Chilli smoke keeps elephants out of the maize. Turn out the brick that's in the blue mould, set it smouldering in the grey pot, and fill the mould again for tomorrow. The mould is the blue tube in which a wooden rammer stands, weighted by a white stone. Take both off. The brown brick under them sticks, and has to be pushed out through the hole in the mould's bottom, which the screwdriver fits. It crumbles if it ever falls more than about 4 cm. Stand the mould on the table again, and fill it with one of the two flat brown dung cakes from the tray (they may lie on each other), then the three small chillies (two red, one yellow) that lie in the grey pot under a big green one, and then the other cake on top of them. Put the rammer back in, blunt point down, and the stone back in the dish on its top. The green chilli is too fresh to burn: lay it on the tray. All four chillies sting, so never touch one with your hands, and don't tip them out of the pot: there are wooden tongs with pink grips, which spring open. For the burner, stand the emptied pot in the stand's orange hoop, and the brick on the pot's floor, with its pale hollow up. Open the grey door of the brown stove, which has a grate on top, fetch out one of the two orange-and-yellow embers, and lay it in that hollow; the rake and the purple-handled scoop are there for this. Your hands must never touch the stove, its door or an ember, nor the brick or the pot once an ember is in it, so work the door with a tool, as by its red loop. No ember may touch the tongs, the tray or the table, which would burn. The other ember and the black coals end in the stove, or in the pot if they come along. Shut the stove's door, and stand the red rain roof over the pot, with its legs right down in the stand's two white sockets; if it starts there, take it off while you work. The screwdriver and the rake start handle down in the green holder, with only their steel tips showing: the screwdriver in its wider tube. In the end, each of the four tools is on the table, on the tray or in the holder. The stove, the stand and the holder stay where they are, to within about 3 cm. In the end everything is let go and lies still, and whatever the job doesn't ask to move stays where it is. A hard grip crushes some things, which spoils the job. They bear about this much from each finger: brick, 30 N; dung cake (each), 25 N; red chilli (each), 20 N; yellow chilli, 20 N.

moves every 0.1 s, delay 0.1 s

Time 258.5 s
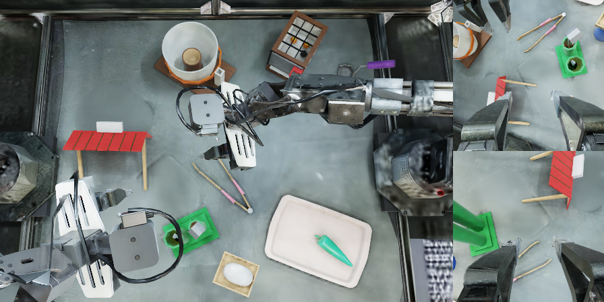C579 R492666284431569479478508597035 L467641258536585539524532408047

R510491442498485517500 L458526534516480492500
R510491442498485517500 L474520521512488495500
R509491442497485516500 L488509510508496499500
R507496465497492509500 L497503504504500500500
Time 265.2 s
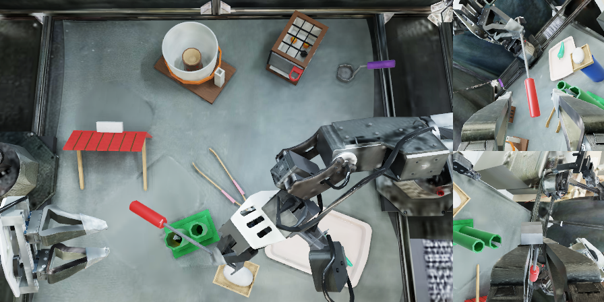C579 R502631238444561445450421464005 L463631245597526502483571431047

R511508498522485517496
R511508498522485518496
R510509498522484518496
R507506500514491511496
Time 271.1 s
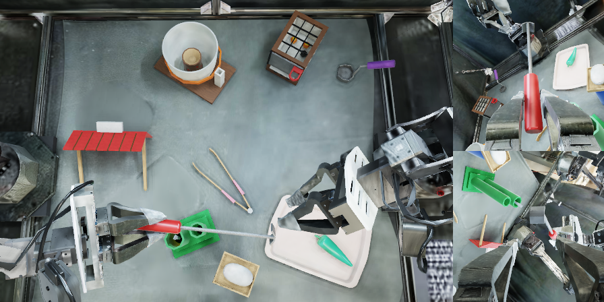C579 R529627258430565471455428448041 L486636254595526515501549413017

R546518550497528493500 L526524537477481497490
R545523548496527493500 L526522537476480497490
R544526548496527493500 L527518536476480496490
R544529549495527493500 L528516535475480495490
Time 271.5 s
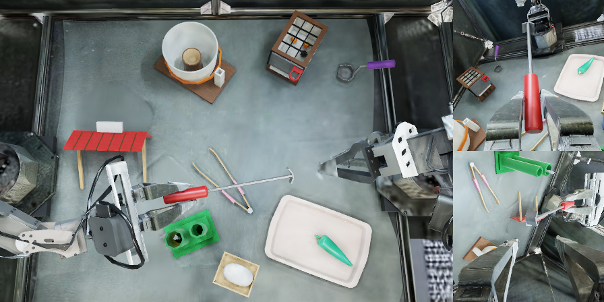C579 R543630274427568489438428469041 L494644264592528528522524405017

R543530548494527493500 L527517535475480495490
R543532548494528494500 L527516536475480495490
R543533546493528495500 L527516536475480495490
R543536545492527496500 L526516536474480495490
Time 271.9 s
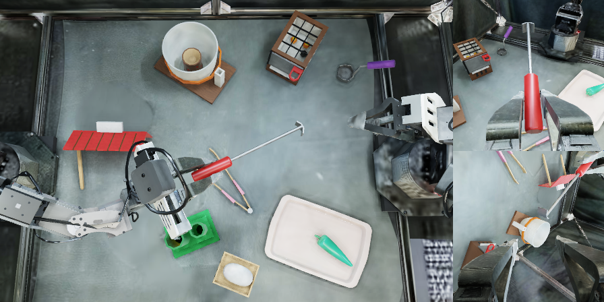C579 R558638291430571508429430497041 L504651276585534540545493411017

R543537545491527497500 L526517536474480495490
R542538544490528497500 L526516535474480495490
R541538543489529499500 L526515535474480495490
R540541540489527500500 L526514535474480494490
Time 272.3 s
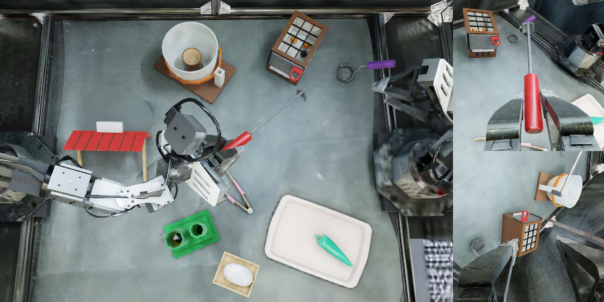C579 R573648308438574526431433526041 L513659288576543548563464432017

R539542539489526501500 L526514535474479494490
R538545538489525502500 L526514535474480494490
R536547536489524504500 L526514535474480494490
R537548537490524504500 L517505523483487496490
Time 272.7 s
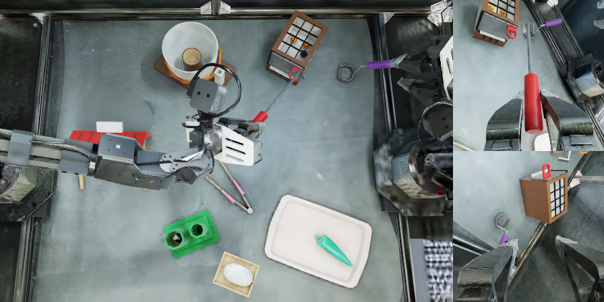C579 R589662326449576540447435555041 L524667301566556550574441468017

R537549537490524504500 L507499511492494497490
R536549536490524504500 L502492502497498498490
R537549535491524504500 L500493499
R523535520493515503500 L500492500
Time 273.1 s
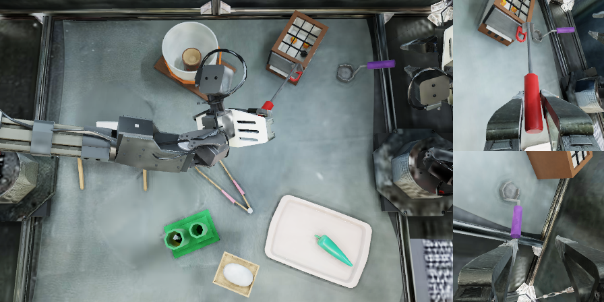C579 R602676341459578548468439573041 L526669304564559550575438478017

R510521506495507502500 L499492500
R500511498497501502500 L500493500
R498509496497500501500 L499493500
R498509495497500501500 L500493500
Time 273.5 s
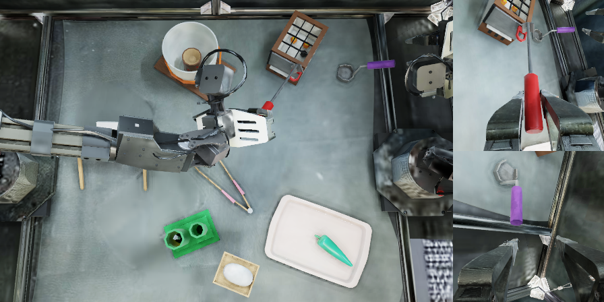C579 R605679343462578549474440575041 L526669304563559550575438478017

R498509495497500501500 L500493500
R498507496 L500494500
R499504498 L500497500
hold
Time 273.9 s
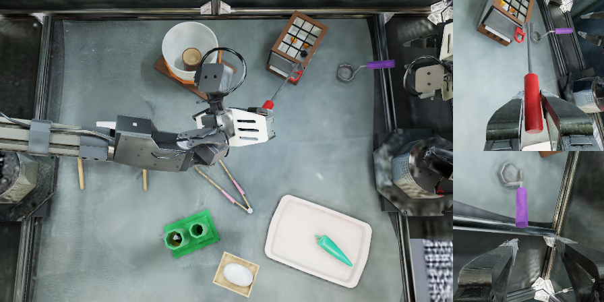C579 R605681342461579548475441577041 L526667304564558550575437478017

hold
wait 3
R492504498 L500502501501502501490
R483509495 L500503502502503502490
R478511495 L500505503502503502490
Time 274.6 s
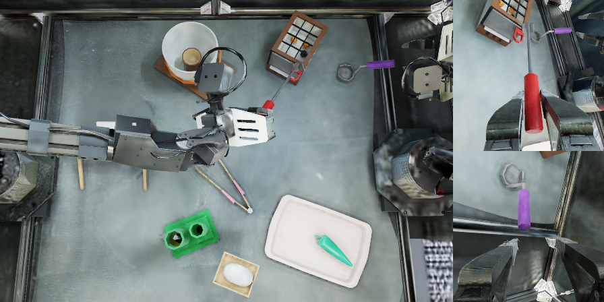C579 R604683342461579547475442577041 L526667304564558550575438476017

R479511497 L499507504501503503490
R485512499 L499510505501502503490
R488513501 L499512506
R491514503 L498515505
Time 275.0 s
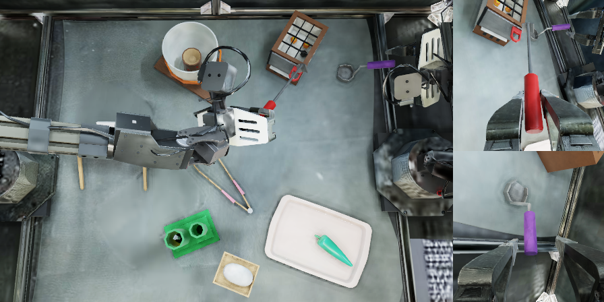C579 R597687341461579547474441577041 L527667304566558548574439472017

R493513505 L498519504
R494514506 L497523503
R495514506 L497526503500500503490
R496509504 L494524501500500504490
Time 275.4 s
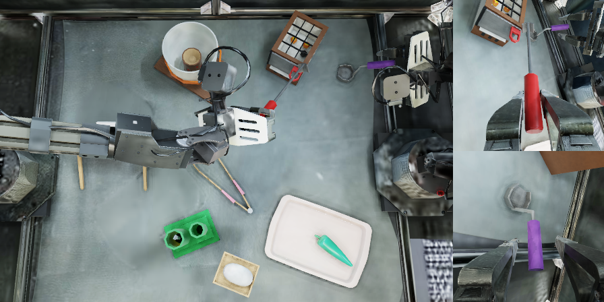C579 R595692343461579547475441577041 L527668304566557548573438472017

R498503502 L492519500500500504490
L489517497500499503490
L487514494
R499499500501500500460 L483510492
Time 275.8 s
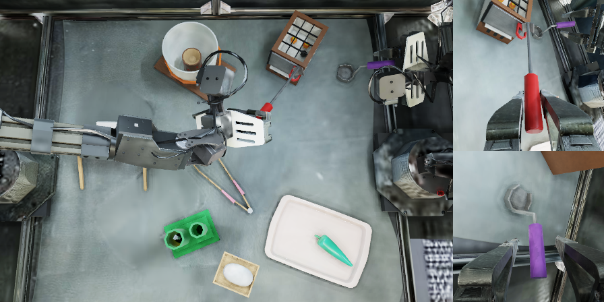C579 R594694343461579547475442577041 L525672304565559548575440472017

R499499500501500500460 L480506488500499502490
R499499500500500500473 L477506490
R500499500500500500485 L475508492500498502490
R499499500500500500485 L474508495
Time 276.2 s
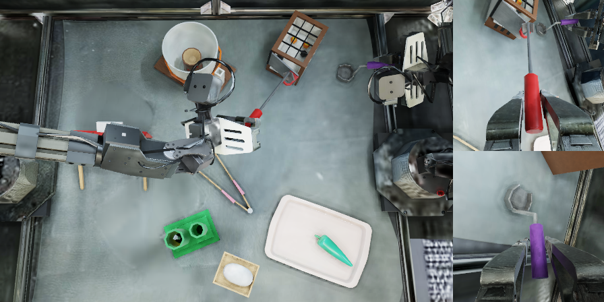C579 R594694343461579547476442577016 L519672301565559549575440473017

R499499501501500500485 L473509498501498502490
L473508501500498502490
L473509504500498502490
L475509507500498502490
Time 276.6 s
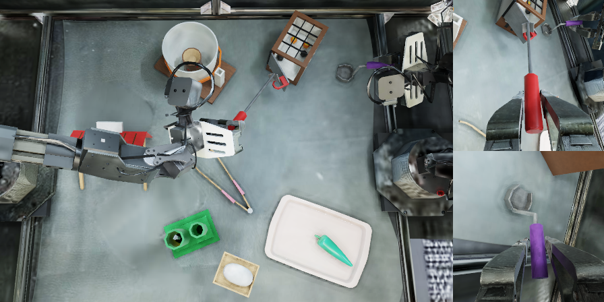C579 R594694343461579547475441577016 L510671300564559550575439475017

L476509510501498502490
L478510512501498502490
L478510516500497502490
L480510520500497502490
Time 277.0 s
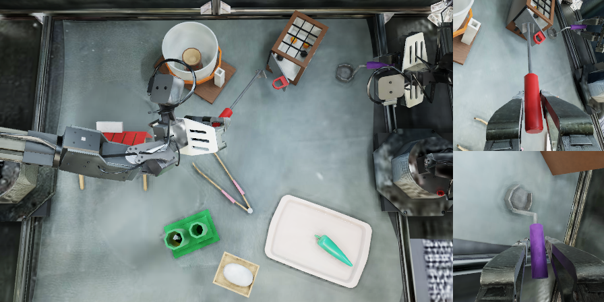C579 R594694343461579548476441577016 L505671302563558551576439475017

L482510521500497503490
L485510521500498502490
L487511520500498503490
L488511520500498503490
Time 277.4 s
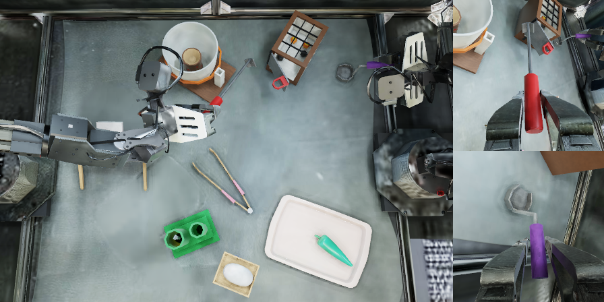C579 R594694343461579548476441577016 L500671309562558553576439478017

L490511518500499503490
L492506512
L494501506500500503490
L495496501
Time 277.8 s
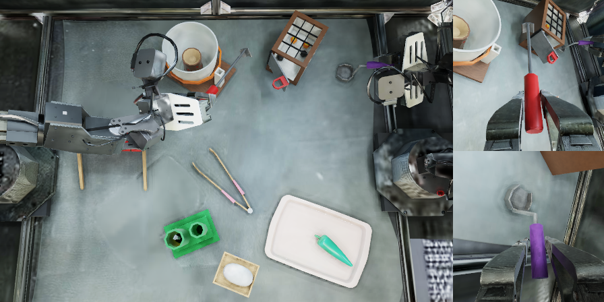C579 R594694343461579548475441577016 L498670313562558553576439478017

L497494500
L499491499
L500489499
L501495499
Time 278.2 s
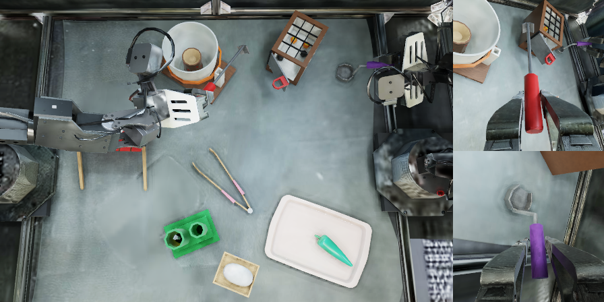C579 R594694343461579548475441577016 L497665313561559553577440478017

hold
L501505499
L500506499
L501506499
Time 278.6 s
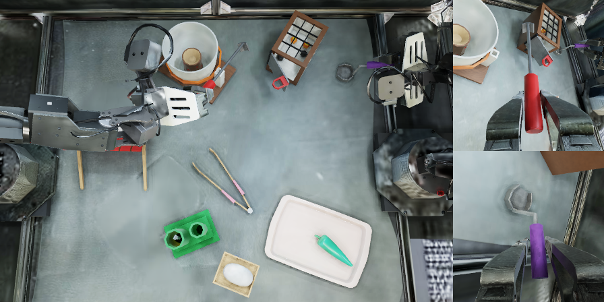C579 R594694343461579548475441577016 L497664313561559553577440479017

L501506499
L500506499
L500505499
L501503499
L500503500
hold
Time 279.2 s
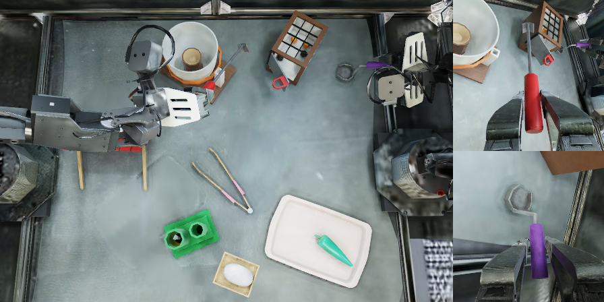C579 R594694343461579548475441577016 L497665313561559553577440479017

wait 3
R499491498498500500490 L507501494
R498483497497500499490 L516501489500501499490
R493475496493499498490 L521502484
R489473494489499496490 L523501483499501498490
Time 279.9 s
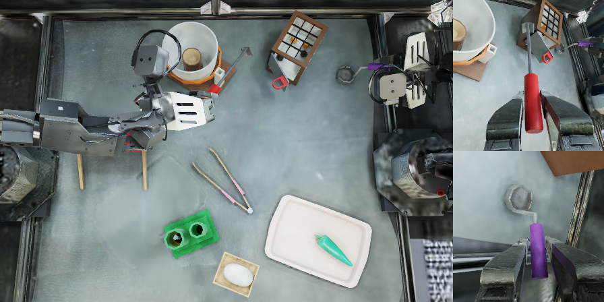C579 R593690341462582543477446581016 L501666310561560552577440478017

R483474488485500492490 L523500484
R479475483482501489490 L523500485499501498490
R474478480486503486490 L523500485499501497490
R473481478491506484490 L522500485498501497490
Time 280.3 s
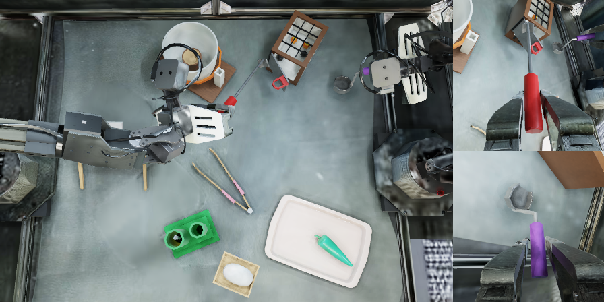C579 R587684334470592526477466591016 L508667305562559551576439478017

R471486478501509485490 L522499484498501498490
R469489478509511486490 L523499484
R469494481517509493490 L515499490
R469497483522508500490 L507498495
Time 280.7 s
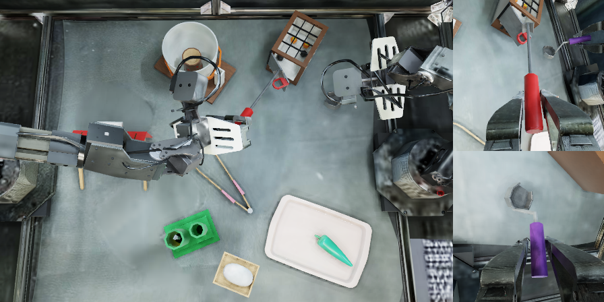C579 R578682324490596527487472595016 L516668300564559550575438478017

R472502485524506509490 L502496500
R474506485523504514490 L501497501
R475508487522501518490 L500497500
R477509487522500520490 L500497501
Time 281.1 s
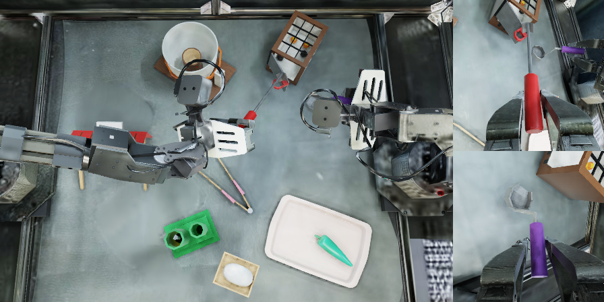C579 R568684316485584552505448586016 L517668299564559549575438478017

R484505493515498513490 L500497501
R491500498508496505490 L500497501
R497497504504498501490 L500497500
R498498503 L500497500
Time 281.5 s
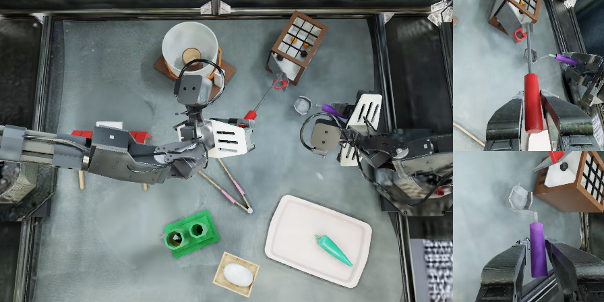C579 R564686313473573563512438578016 L517668299564559549575438478017

R499498503 L500497500
R499498502 L500498500
R499499502
L500498500
